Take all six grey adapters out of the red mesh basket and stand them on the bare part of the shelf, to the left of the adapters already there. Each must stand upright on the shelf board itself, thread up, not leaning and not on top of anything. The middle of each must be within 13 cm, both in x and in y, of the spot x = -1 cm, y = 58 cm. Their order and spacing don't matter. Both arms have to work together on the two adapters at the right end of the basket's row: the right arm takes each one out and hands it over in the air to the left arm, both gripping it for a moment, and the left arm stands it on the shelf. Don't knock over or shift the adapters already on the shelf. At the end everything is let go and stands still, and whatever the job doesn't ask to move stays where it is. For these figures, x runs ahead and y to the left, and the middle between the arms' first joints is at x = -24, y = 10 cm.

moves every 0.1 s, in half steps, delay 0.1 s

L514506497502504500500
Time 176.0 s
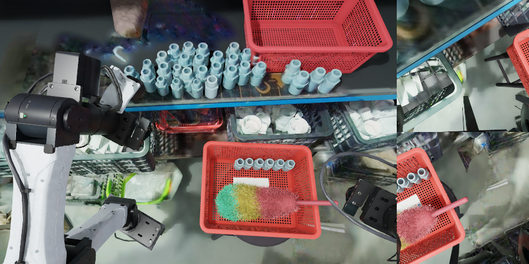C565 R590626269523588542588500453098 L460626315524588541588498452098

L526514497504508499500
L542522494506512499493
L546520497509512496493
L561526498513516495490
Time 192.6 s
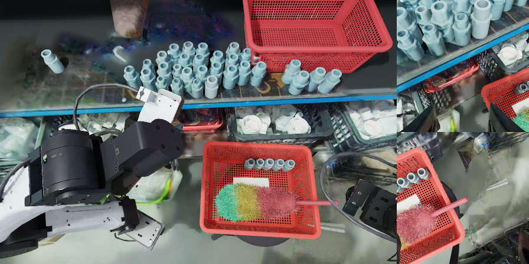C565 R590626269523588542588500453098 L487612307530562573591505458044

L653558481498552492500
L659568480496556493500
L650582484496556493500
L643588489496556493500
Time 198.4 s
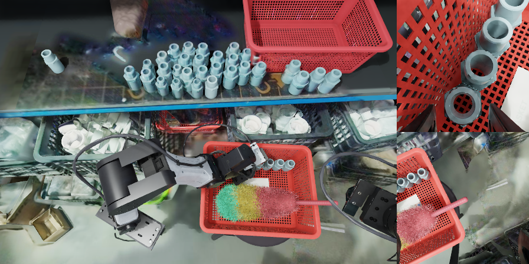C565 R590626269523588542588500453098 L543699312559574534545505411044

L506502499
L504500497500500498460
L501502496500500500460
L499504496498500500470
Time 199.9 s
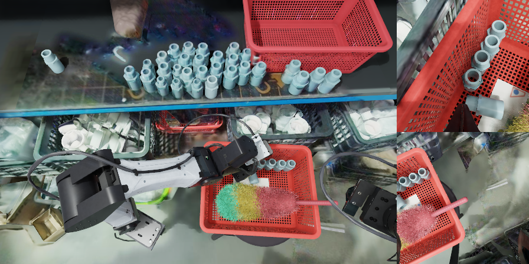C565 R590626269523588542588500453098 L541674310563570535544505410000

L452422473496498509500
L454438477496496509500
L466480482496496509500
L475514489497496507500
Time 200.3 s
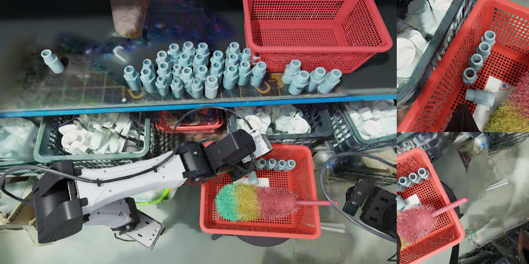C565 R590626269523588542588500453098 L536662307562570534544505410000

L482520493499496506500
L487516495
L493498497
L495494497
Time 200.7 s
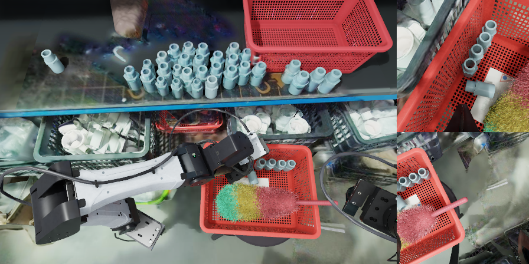C565 R590626269523588542588500453098 L534664306560573533544505410000

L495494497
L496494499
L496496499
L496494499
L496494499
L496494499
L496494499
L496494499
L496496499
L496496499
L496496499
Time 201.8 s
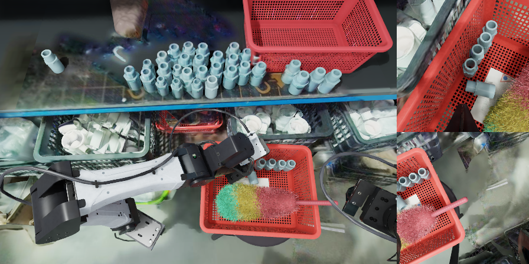C565 R590626269523588542588499453098 L534664306559573534545505411000

L496496499
L504502499500500498514
L515508501500498498508
L531520504500498498514
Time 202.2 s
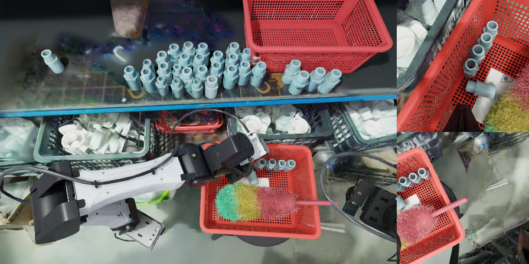C565 R590626269523588542588499453098 L534664306559573535545505411006

L547532509500496500508
L562552516500494500521
L574556522501492496515
L579552527502492491517
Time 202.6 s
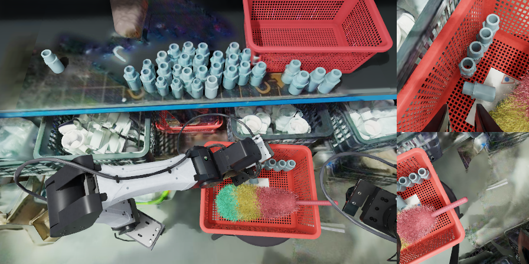C565 R590626269523588542588500453098 L539672306556575534546506412027

L575550530504494489510
L563542528503494487508
L552536526503496487500
L541524522503498487500
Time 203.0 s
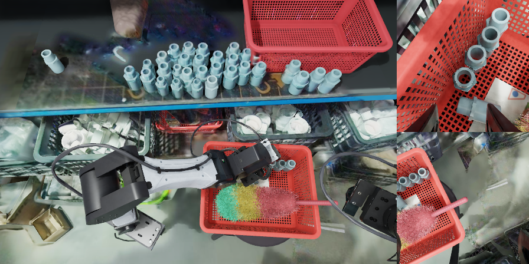C565 R590626269523588542588499453098 L547685309555576536549505413042

L530518518504498489500
L521510512503500493500
L514508509
L507510507
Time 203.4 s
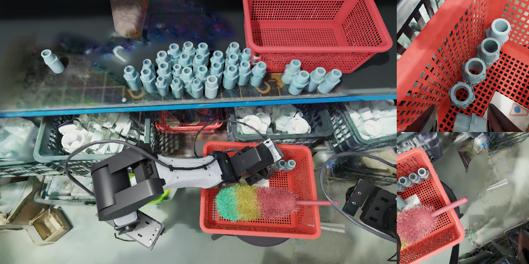C565 R590626269523588542588499453098 L550686310558573537549505413042

L507512507
L505512505
L505512505
L505512505
L505512505
L505512505
L505512505
L505512505
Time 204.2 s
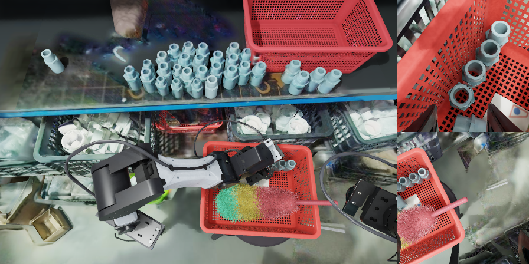C565 R590626269523588542588499453098 L551686310558572537549505413042

L505510505
L503502505
L503496505
L503494505
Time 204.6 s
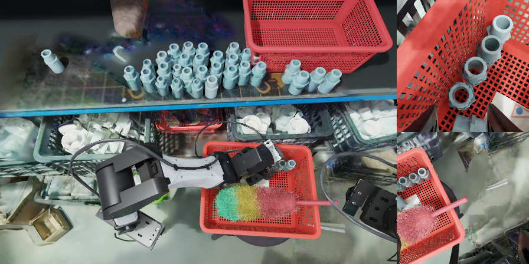C565 R590626269523588542588499453098 L551688310557573536549505413042

L503494505
L503494504
L503496504
L503496504
L503496504
L503496504
L503496504
L507504505
L511510506
L516524507
L520534508
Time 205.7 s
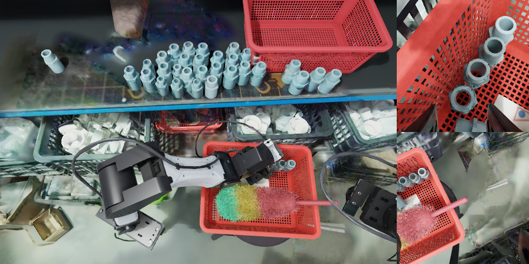C565 R590626269523588542588499453098 L551689311557573537550505413042

L518538509
L518536509
L513524505
L511518504503502495500
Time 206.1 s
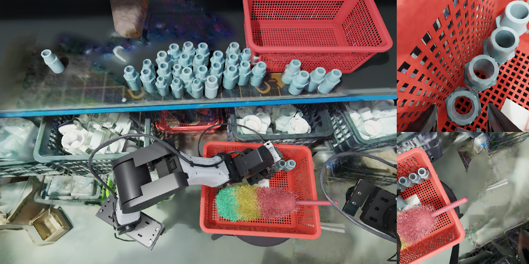C565 R590626269523588542588499453098 L553696313556574537550505414042

L508510500
L504506499
L500506498502502500460
L498506498502502500460
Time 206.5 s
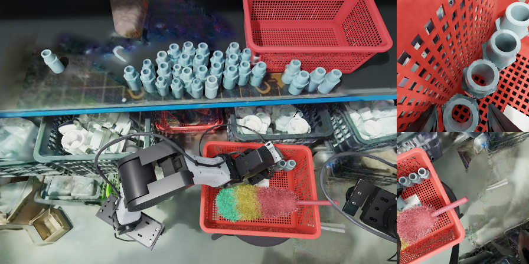C565 R590626269523588542588499453098 L555697313558572537550504413024

L495506497500502502477
L493508497500500502476
L493498495500500502476
L493488493
L488464490
L485442487
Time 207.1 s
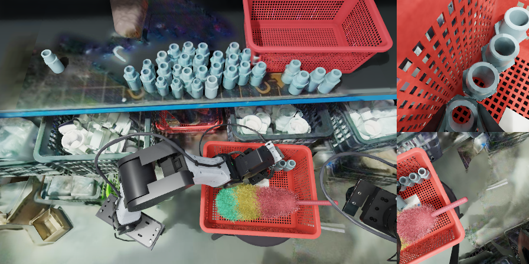C565 R590626269523588542588499453098 L555697313558572537550504413024

L480406484
L478382482
L471366477
L461366471
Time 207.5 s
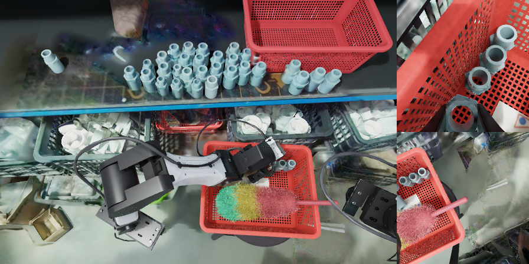C565 R590626269523588542588499453098 L553685312559571538550504413024

L453380469499500506490
L449398470498500509490
L449422472496500511490
L452438473496500511490
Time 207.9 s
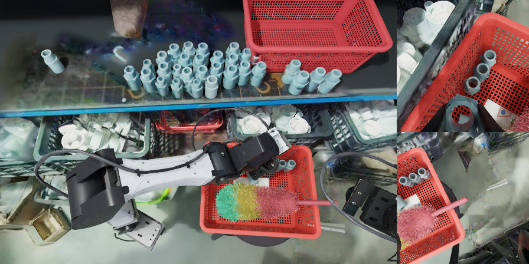C565 R590626269523588542588499453098 L549664310561569538549504413024

L463482479496498509490
L472516483497498507490
L481524488
L483520489
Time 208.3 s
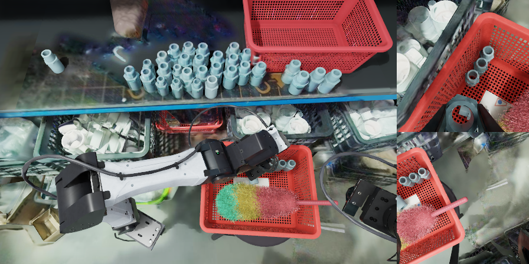C565 R590626269523588542588499453098 L545661308559572537550505413024

L492502491
L494496493
L494496493
L494496493
L494496491
L494496493
L494496493
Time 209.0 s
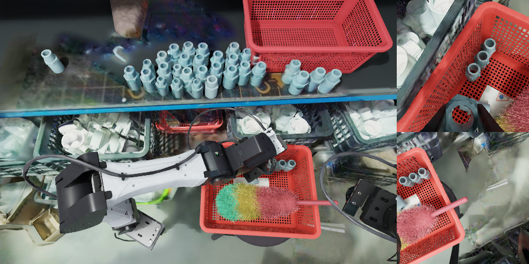C565 R590626269523588542588499453098 L544663307558573537550505413024

L495494495
L495494495
L495496495
L495494495
L487482495502498498490
L480470494501496496490
L468454492501492496490
L457444490501488496490
L443428489501484496490
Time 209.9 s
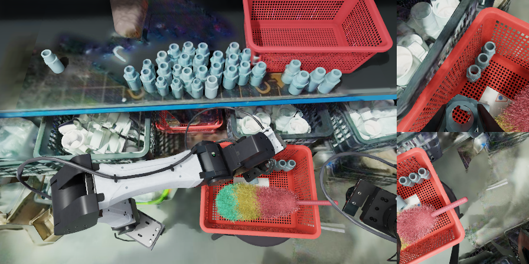C565 R590626269523588542588499453098 L543659307559571539551504414024

L433416491503480495490
L417392494503474493490
L403378495504468491490
L385374497505462493490
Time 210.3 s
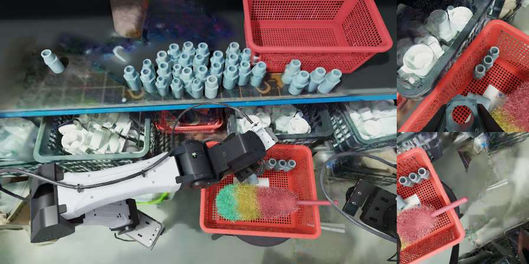C565 R590626269523588542588499453098 L534646306558567545559503419024

L371378500503458495490
L360390504504454499490
L351400508502452502490
L339414510503448505490
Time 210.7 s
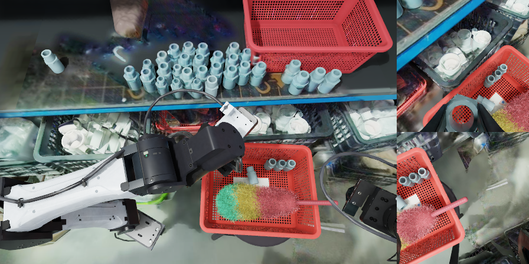C565 R590626269523588542588499453098 L519623306555560558573499432024

L331420514503444505490
L322434520504440507490
L315444525504438509490
L306464531502434512490
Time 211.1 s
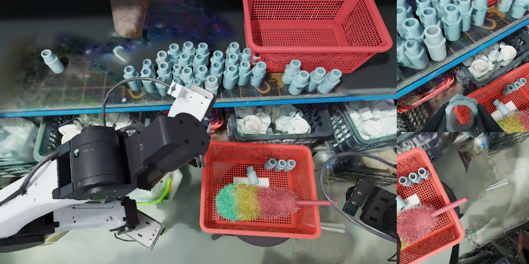C565 R590626269523588542588499453098 L498607308541557572588497452024

L301474536500432512490
L302488538498434513490
L310492537498438513490
L328498539494448511490
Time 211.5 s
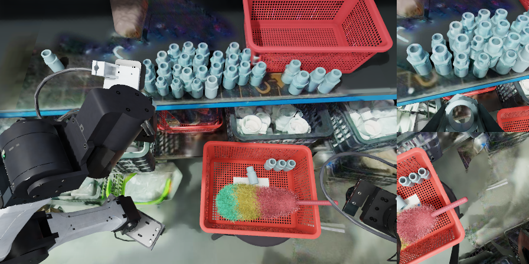C565 R590626269523588542588499453098 L467601316509555583600497492024

L354500544491460508490
L380502563491474504490
L404506589490486502490
L426512619487498498490
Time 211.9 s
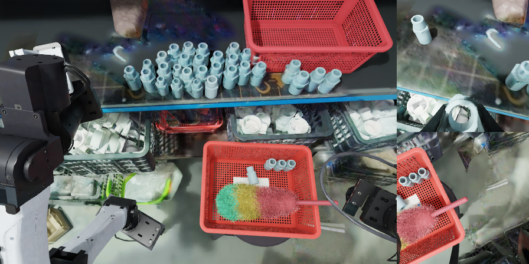C565 R590626269523588542588499453098 L435601322474559576595500533024

L438512635487502495490
L454512636489506494490
L460514626489504494490
L472514602491504494490
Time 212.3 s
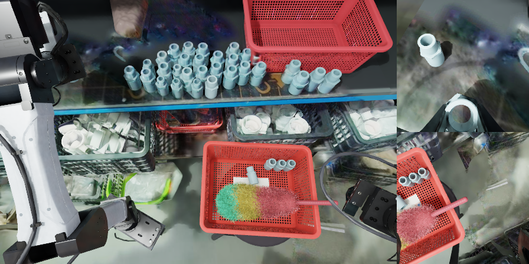C565 R590626269523588542588499453098 L423607344471570566592502538024

L474510585493502493490
L484522552493502495490
L493536526493502495490
L501540504495502497490
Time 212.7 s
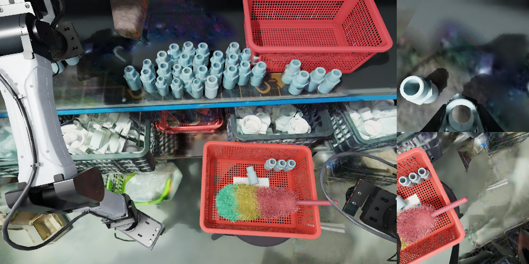C565 R590626269523588542588499453098 L418610358473573562592501539024

L502536500
L504520497
L503502495508502500490
L505494497508502500490
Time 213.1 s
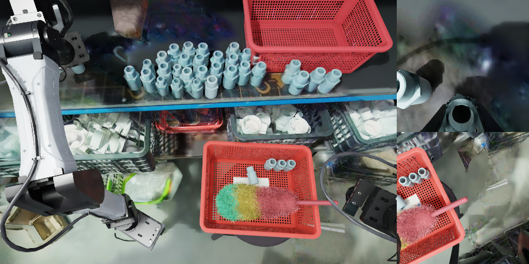C565 R590626269523588542588499453098 L418619359474577558592502539024

L504498497506502499490
L504502497
L505506493
L504506491
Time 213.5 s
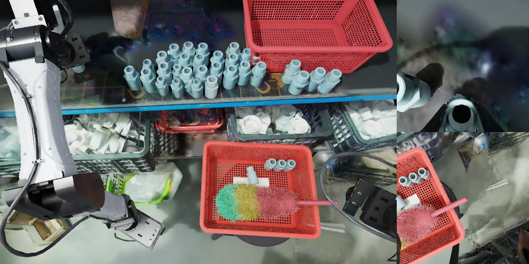C565 R590626269523588542588499453098 L418619359473575561592501539024

L504506491
L504506491
L504506491
L504506491
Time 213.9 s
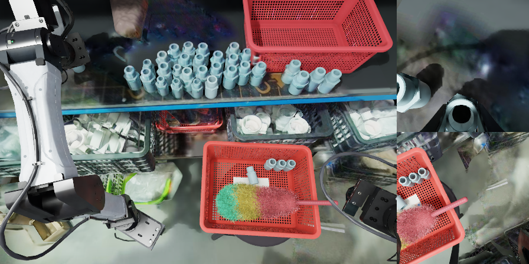C565 R590626269523588542588499453098 L417619359473574562592501539024

L504506491
L504506491
L504506491
L504506491
L504506491
L504506491
L504506491
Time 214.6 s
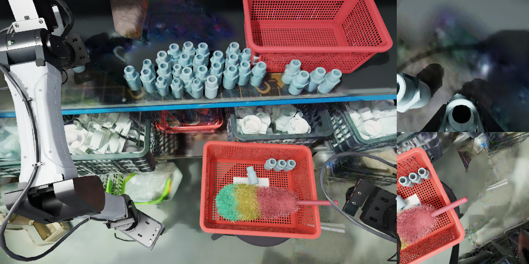C565 R590626269523588542588499453098 L417619359473574562592501539024

L504506491
L503506493
L503506493
L503506493
L503506493
L503506493
L503506493
L503506495
L503506495
L503506495
L503506495
L503510495
L503514495
L501514496
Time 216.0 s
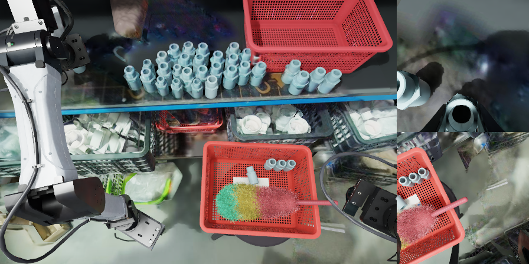C565 R590626269523588542588499453098 L418619359474574562592500539024

L502514498
L500512500496500499522
L500510500496500499522
L502500498496500501519
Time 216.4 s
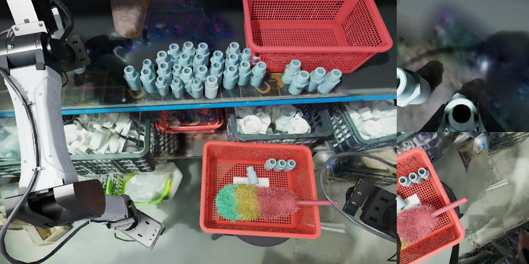C565 R590626269523588542588499453098 L418619358474574562592500539035

L501484496
L505464485
L508444478502502502500
L515430464509502504500
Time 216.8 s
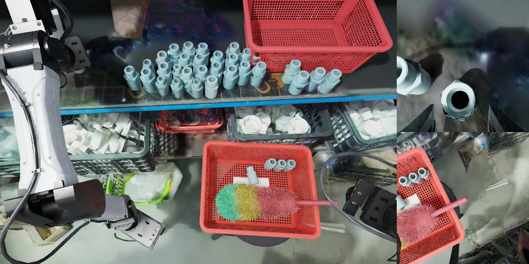C565 R590626269523588542588499453098 L419617355475575561592500538044

L524430446511504506500
L538436415518506509500
L549430388527508511500
L571444375531516512500
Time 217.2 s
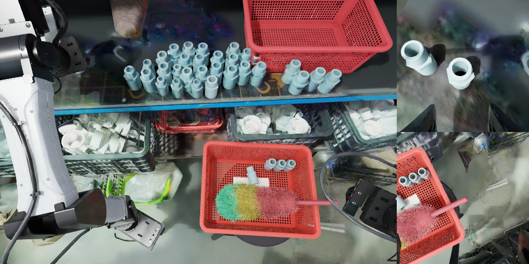C565 R590626269523588542588499453098 L423609346476572564593499536044

L585460377529524512500
L606482401522534510500
L619494423518538507500
L629502441513540503500
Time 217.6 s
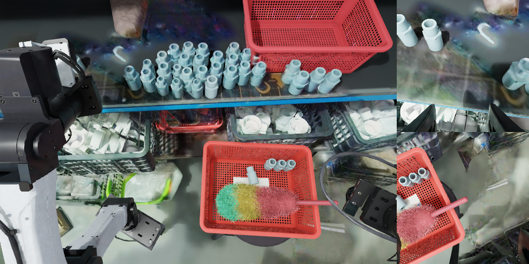C565 R590626269523588542588499453098 L445603321492559580599500510044

L627508452509534502500
L621510463506528501500
L616508470508522498500
L621514481506520499500
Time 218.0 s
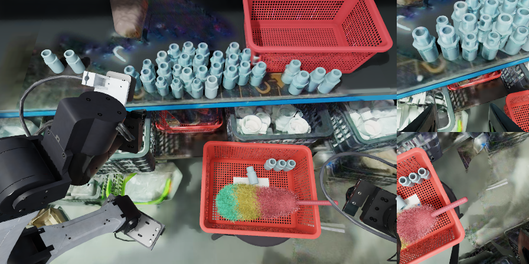C565 R590626269523588542588499453098 L469606311519560578597501475044

L633520483505526497500
L646528485505532495500
L656530486504538491500
L667536488504540489500
